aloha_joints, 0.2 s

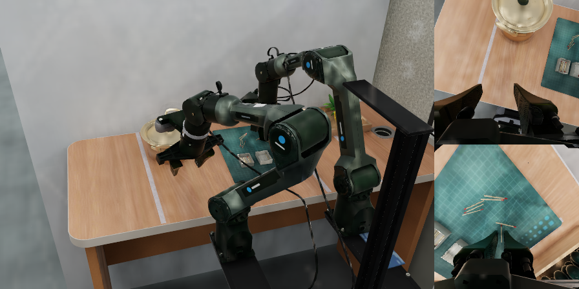R joints 11 117 -80 -2 58 -30, 383 -73 21, 1 1 -100, 68 -73 0, 10. L joints 26 51 -29 -6 52 13, 168 219 112, 37 10 -92, 27 -96 0, 60. Camera -690 379 734, 81 -23 -54, -27 -96 0
[0.446, 0.882, -0.510, -0.102, 0.910, 0.231, 0.60, 0.194, 2.041, -1.402, -0.028, 1.013, -0.531, 0.10]

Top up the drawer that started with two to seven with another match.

[0.446, 0.882, -0.510, -0.102, 0.910, 0.231, 0.60, 0.197, 2.067, -1.398, -0.031, 1.010, -0.535, 0.11]
